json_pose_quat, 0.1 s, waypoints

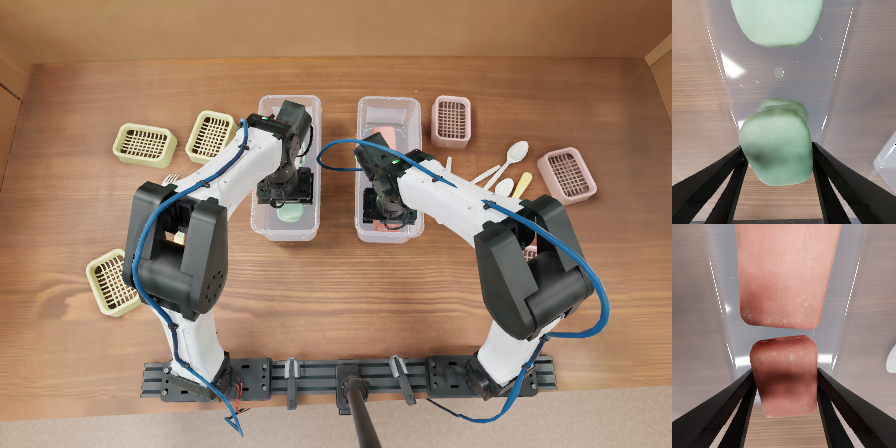R 324 -88 24, 9 -3 -100, -5 -100 3, 58. L 354 119 43, -3 -1 -100, -3 -100 1, 62. Camera 63 26 786, 30 -1 -95, -1 -100 0
{"right": {"position": [0.324, -0.088, 0.024], "rotation": [0.015, 0.999, -0.024, 0.043], "gripper": 0.058}, "left": {"position": [0.354, 0.119, 0.043], "rotation": [0.005, 1.000, -0.014, -0.013], "gripper": 0.062}}

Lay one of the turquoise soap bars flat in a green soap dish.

{"right": {"position": [0.336, -0.084, 0.063], "rotation": [0.015, 0.999, -0.024, 0.042], "gripper": 0.043}, "left": {"position": [0.365, 0.117, 0.080], "rotation": [-0.001, 1.000, -0.013, -0.014], "gripper": 0.043}}
